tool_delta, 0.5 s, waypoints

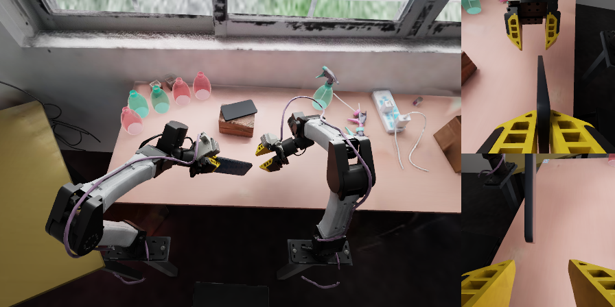R 123 820 458, -85 47 -21, -21 7 98, 50. L -34 770 417, 84 53 12, 20 -9 -98, 9. Camera 943, 2 86 51, 100 -2 0

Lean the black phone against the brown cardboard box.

R502496500501501503499 L500495503501500500491
